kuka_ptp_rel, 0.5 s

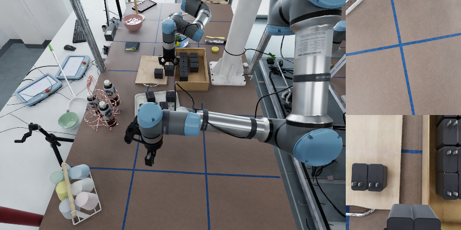R joints 27 -20 72 -101 108 159, 437 133 159, 0 0 -100, -100 1 0, 64. L joints -91 -86 -101 -86 -138 9, 468 798 255, 4 -3 -100, -20 -98 2, 88. Camera 373 1117 1008, 2 -57 -82, -100 -4 0

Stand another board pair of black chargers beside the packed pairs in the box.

R: PTP_REL {A1 -4.74, A2 -1.89, A3 3.12, A4 -0.40, A5 -3.16, A6 3.29}
R: GRIP(24.6)
L: GRIP(87.6)
